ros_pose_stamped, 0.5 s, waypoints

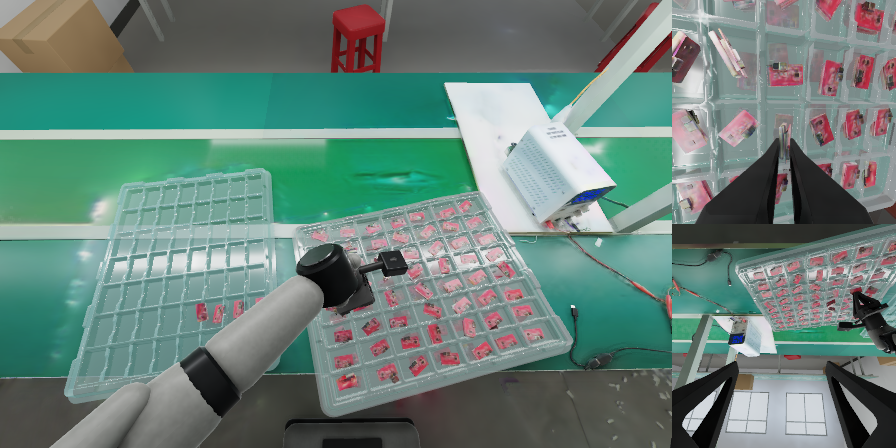R 280 -248 354, 58 -2 -81, 1 100 -2, 89. L 472 9 46, -16 -33 -93, -94 -23 24, 10. Camera 333 64 615, 49 -1 -87, 0 -100 1
right_pose: {position: {x: 0.2798, y: -0.2481, z: 0.3543}, orientation: {x: 0.000, y: 0.952, z: -0.013, w: 0.305}}
right_gripper: {position: 0.0889}
left_pose: {position: {x: 0.4716, y: 0.0094, z: 0.0464}, orientation: {x: 0.784, y: -0.592, z: 0.038, w: 0.182}}
left_gripper: {position: 0.0104}

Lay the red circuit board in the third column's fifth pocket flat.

left_pose: {position: {x: 0.4778, y: 0.0042, z: 0.0493}, orientation: {x: 0.779, y: -0.607, z: 0.090, w: 0.131}}
left_gripper: {position: 0.0254}
